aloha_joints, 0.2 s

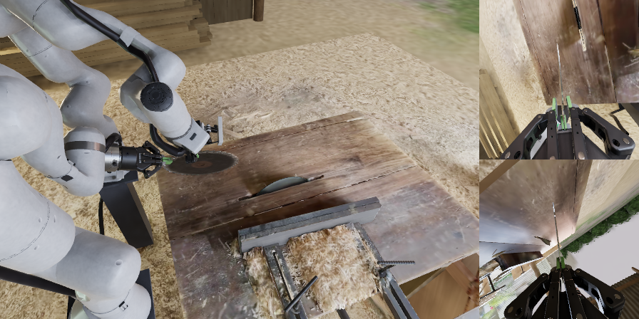R joints 55 -11 32 -158 -79 124 -6, 213 70 189, 88 9 -47, 14 89 43, 4. L joints -18 -18 -36 -141 15 116 -47, 302 28 244, 21 37 -90, -14 -90 -41, 25. Camera 228 -650 899, 22 66 -72, 95 -32 0
[-0.312, -0.314, -0.621, -2.462, 0.267, 2.021, -0.828, 0.29, 0.952, -0.189, 0.559, -2.765, -1.377, 2.158, -0.101, 0.04]

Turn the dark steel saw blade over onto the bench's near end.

[-0.311, -0.220, -0.722, -2.373, 0.356, 1.916, -0.935, 0.75, 0.965, -0.173, 0.591, -2.802, -1.421, 2.114, 0.063, 0.00]
